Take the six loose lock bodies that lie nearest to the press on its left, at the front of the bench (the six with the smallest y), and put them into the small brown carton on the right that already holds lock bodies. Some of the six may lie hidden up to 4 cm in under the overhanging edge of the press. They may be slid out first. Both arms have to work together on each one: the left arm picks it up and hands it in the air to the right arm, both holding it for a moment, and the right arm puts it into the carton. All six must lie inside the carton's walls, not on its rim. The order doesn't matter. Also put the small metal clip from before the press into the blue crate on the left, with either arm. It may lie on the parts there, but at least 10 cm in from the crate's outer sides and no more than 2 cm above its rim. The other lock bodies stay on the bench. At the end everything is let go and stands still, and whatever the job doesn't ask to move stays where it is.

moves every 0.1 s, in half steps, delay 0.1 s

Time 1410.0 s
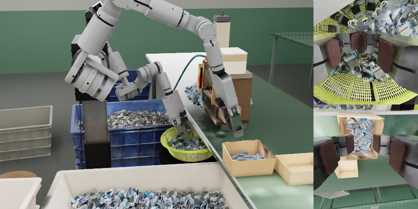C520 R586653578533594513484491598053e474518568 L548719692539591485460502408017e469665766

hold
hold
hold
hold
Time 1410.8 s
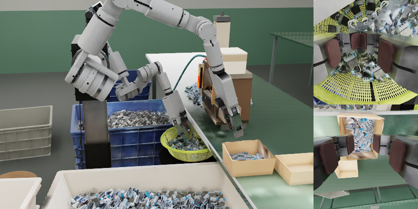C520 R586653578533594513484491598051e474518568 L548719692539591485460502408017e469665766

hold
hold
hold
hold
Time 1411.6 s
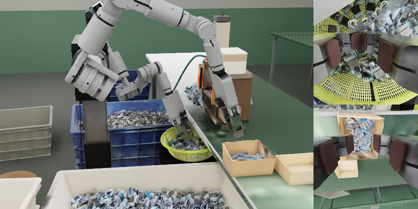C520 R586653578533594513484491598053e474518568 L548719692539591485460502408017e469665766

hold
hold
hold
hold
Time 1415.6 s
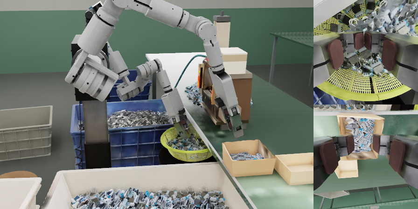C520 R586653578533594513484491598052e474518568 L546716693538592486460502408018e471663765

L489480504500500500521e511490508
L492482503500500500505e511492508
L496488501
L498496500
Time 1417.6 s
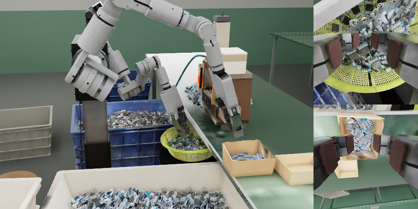C520 R586653578533594513484491598052e474518568 L544712693537592485460502408035e473662765

L500500500500500500505
L500500500500500500506
hold
hold
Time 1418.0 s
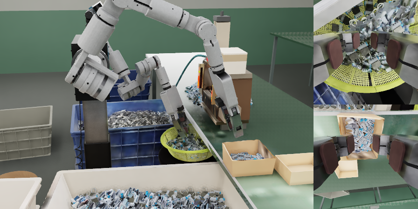C520 R586653578533594513484491598051e474518568 L544712693537592485460502408034e473662765

L500500500500500500506
hold
hold
hold
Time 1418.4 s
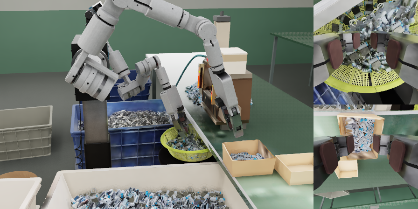C520 R586653578533594513484491598053e474518568 L544712693537592485460502408033e473662765

L500500500500500500508
hold
hold
L500500500500500500505
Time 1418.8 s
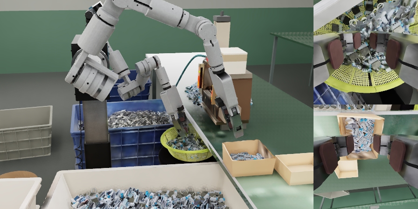C520 R586653578533594513484491598052e474518568 L544712693537592485460502408034e473662765

L500500500500500500505
hold
hold
L500500500500500500507
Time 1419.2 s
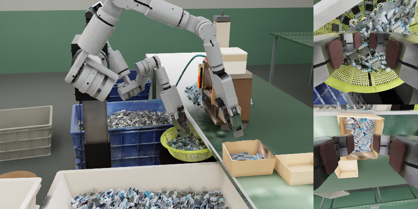C520 R586653578533594513484491598051e474518568 L544712693537592485460502408035e473662765

hold
hold
hold
L500500500500500500506
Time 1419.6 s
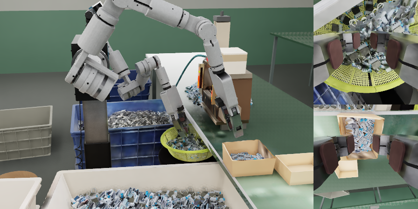C520 R586653578533594513484491598052e474518568 L544712693537592485460502408037e473662765

hold
hold
L500500500500500500506
hold
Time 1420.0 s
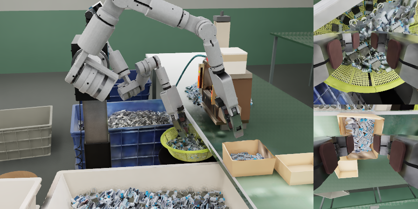C520 R586653578533594513484491598053e474518568 L544712693537592485460502408039e473662765

hold
hold
L500500500500500500507
hold
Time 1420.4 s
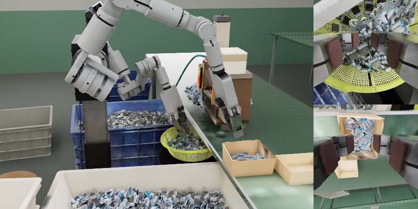C520 R586653578533594513484491598052e474518568 L544712693537592485460502408040e473662765

hold
hold
L500500500500500500508
hold
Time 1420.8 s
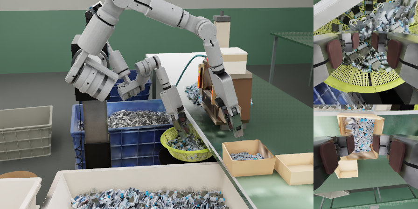C520 R586653578533594513484491598052e474518568 L544712693537592485460502408040e473662765

hold
L500500500500500500505
L500500500500500500506
hold
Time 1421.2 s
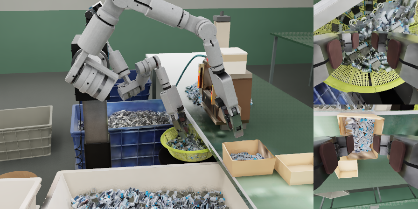C520 R586653578533594513484491598053e474518568 L544712693537592485460502408040e473662765

hold
L500500500500500500505
L500500500500500500505
hold
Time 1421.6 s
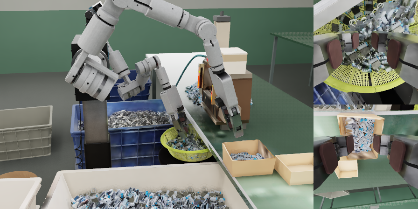C520 R586653578533594513484491598052e474518568 L544712693537592485460502408040e473662765

hold
L500500500500500500505
hold
hold
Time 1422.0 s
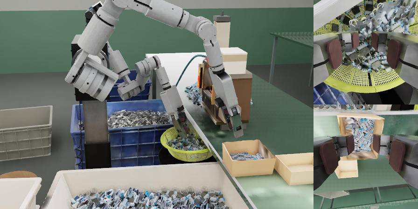C520 R586653578533594513484491598051e474518568 L544712693537592485460501408039e473662765

hold
L500500500500500500508
hold
hold
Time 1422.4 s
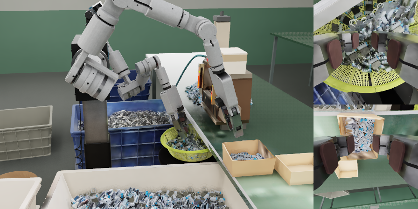C520 R586653578533594513484491598052e474518568 L544712693537592485460501408038e473662765

hold
L500500500500500500507
hold
hold
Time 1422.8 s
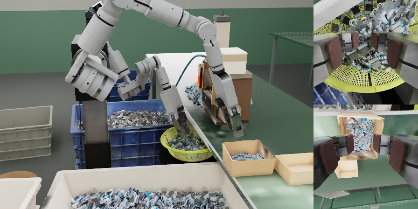C520 R586653578533594513484491598053e474518568 L544712693537592485460501408039e473662765

hold
L500500500500500500508
hold
hold
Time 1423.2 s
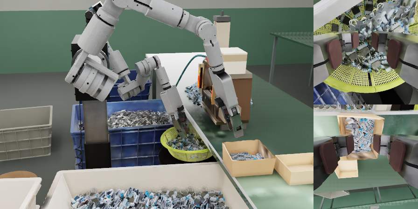C520 R586653578533594513484491598052e474518568 L544712693537592485460501408037e473662765

hold
L500500500500500500507
hold
hold
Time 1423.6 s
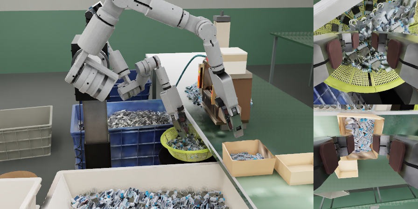C520 R586653578533594513484491598051e474518568 L544712693537592485460501408037e473662765

hold
L500500500500500500506
hold
hold
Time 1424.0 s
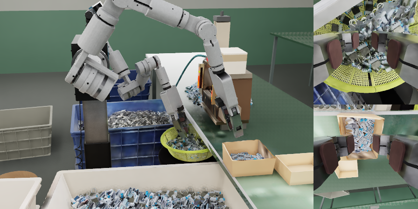C520 R586653578533594513484491598052e474518568 L544712693537592485460501408038e473662765

hold
L500498500500500500509
hold
hold
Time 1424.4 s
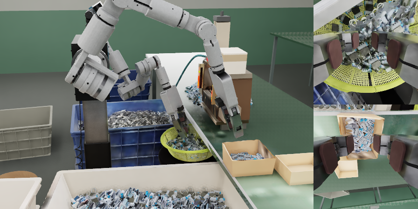C520 R586653578533594513484491598053e474518568 L544711693537592485460502408037e473662765

hold
L500500500500500500505
hold
hold
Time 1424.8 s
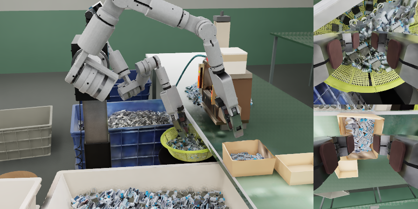C520 R586653578533594513484491598052e474518568 L544711693537592485460502408036e473662765

L500500500500500500505
L500500500500500500505
hold
hold
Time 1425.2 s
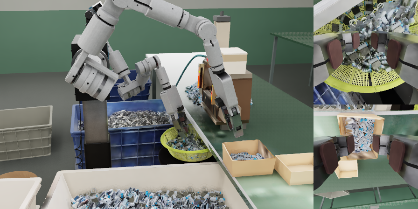C520 R586653578533594513484491598052e474518568 L544711693537592485460502408035e473662765

L500500500500500500505
L500500500500500500505
hold
hold
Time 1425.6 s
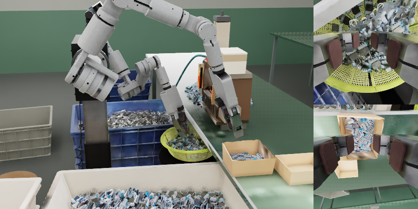C520 R586653578533594513484491598053e474518568 L544711693537592485460502408035e473662765

L500502500500500500505
L500500500500500500505
hold
hold
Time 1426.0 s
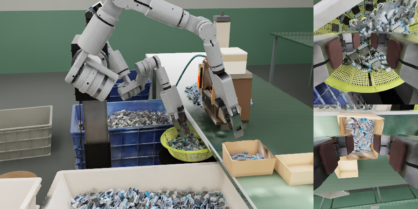C520 R586653578533594513484491598052e474518568 L544711693537592485460502408034e473662765

L500500500500500500507
hold
hold
hold
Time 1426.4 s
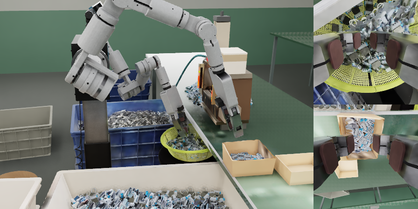C520 R586653578533594513484491598051e474518568 L544711693537592485460502408034e473662766

L492502503498514500486
L485506504498528500480
L485508508500530500500
L486506510500526498500
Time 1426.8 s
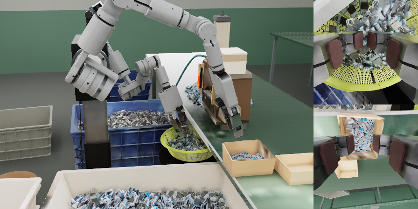C520 R586653578533594513484491598052e474518568 L542712693535591480448501414017e473663770

L491504507500518498500
L491506507500516500500
L491506505500518500500
L491506505500516500500
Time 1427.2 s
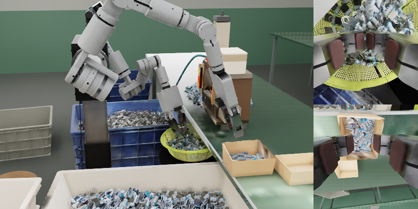C520 R586653578533594513484491598053e474518568 L540713694532591475436501423018e472664777

L493504505500512500500e491510509
L493502505500512500500e489512504
L493502503498512500500
L493504503498510500500
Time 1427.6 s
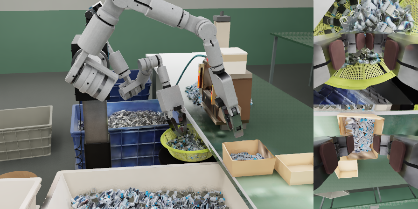C520 R586653578533594513484491598052e474518568 L539713695530591471428502431017e472665780

L495506503500510500500
L496504501500508500500
L497502504500508498500
L497502504500506498500
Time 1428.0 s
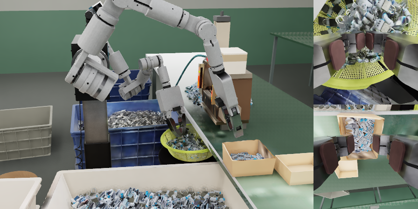C520 R586653578533594513484491598052e474518568 L537714695528591469423501436017e471666782

L498504502e491508491
L498506500e490510484
L498504498
L500504498
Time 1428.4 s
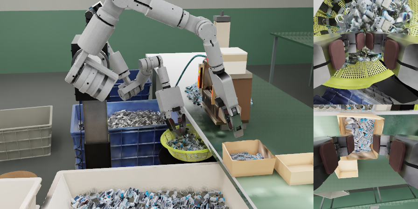C520 R586653578533594513484491598052e474518568 L537715696528591468422502437018e470667783

L500504500
L500504502
L500506500
L500506500
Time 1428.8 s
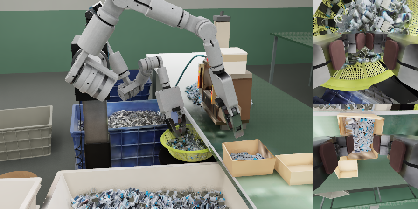C520 R586653578533594513484491598053e474518568 L537715695528590468422502437018e470668782

L500504500
L500504500
Le494504489
Le496504489
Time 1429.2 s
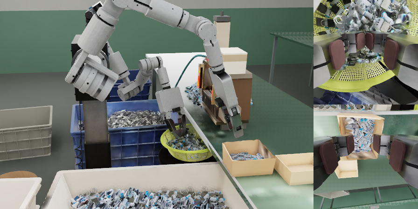C520 R586653578533594513484491598052e474518568 L537716695528590468422502437018e469668782

hold
hold
hold
hold
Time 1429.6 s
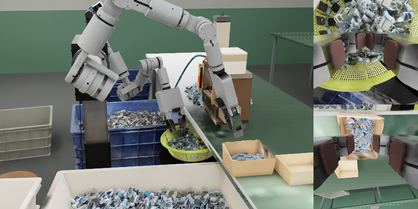C520 R586653578533594513484491598052e474518568 L537717696528590468422502437018e468669782

hold
hold
hold
hold
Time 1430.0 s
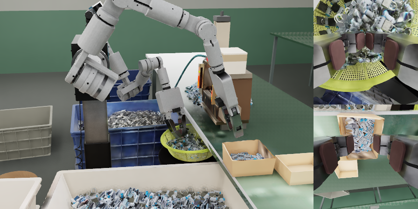C520 R586653578533594513484491598053e474518568 L537717696528590468422502437018e468669782

hold
hold
hold
hold
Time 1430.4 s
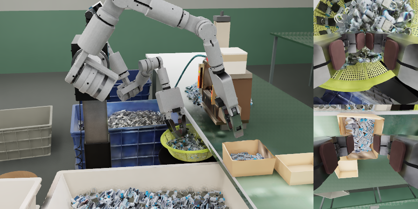C520 R586653578533594513484491598052e474518568 L537717696528590468422502437018e468669782

hold
hold
hold
hold
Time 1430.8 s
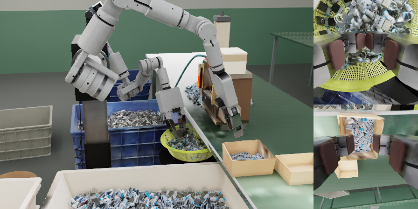C520 R586653578533594513484491598051e474518568 L537717696528590468422502437018e468669782

hold
hold
hold
hold
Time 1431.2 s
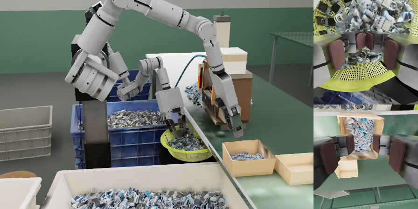C520 R586653578533594513484491598052e474518568 L537717696528590468422502437018e468669782

hold
hold
hold
hold
